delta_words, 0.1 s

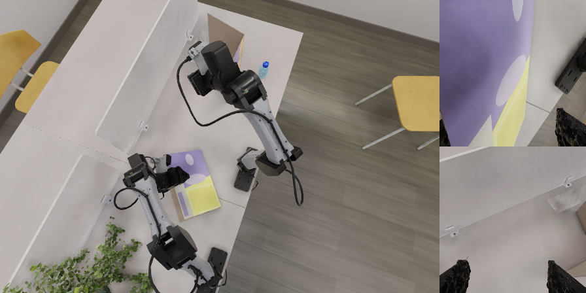R -70 644 433, -52 63 58, 75 0 67, 59. L -154 937 144, 54 83 18, 77 -56 29, 67. Camera 1059, 0 96 29, 100 0 0

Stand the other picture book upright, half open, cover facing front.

R right 0 tipaway 0 close 1 L right 35 up 27 near 4 tipnear 6 tipleft 4 close 14
